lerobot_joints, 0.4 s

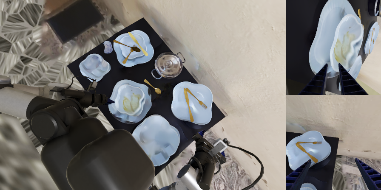R joints -10 -6 -7 -139 -15 88 -92, 433 -217 218, 80 14 -59, 14 -99 -4, 103. L joints 57 67 -8 -132 36 5 4, 156 270 72, 59 -34 -74, 63 -37 68, 27. Camera 164 -13 1098, 15 19 -97, 78 -62 0
{"right_j1.pos": -9.6, "right_j2.pos": -6.4, "right_j3.pos": -7.3, "right_j4.pos": -139.0, "right_j5.pos": -15.2, "right_j6.pos": 87.5, "right_j7.pos": -92.3, "right_grip.pos": 100, "left_j1.pos": 56.9, "left_j2.pos": 66.5, "left_j3.pos": -8.2, "left_j4.pos": -132.3, "left_j5.pos": 36.4, "left_j6.pos": 4.6, "left_j7.pos": 4.5, "left_grip.pos": 27}

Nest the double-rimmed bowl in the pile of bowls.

{"right_j1.pos": -9.6, "right_j2.pos": -6.4, "right_j3.pos": -7.3, "right_j4.pos": -139.0, "right_j5.pos": -15.2, "right_j6.pos": 87.5, "right_j7.pos": -92.3, "right_grip.pos": 100, "left_j1.pos": 49.6, "left_j2.pos": 63.8, "left_j3.pos": -12.3, "left_j4.pos": -129.1, "left_j5.pos": 36.3, "left_j6.pos": 7.8, "left_j7.pos": 5.0, "left_grip.pos": 27}
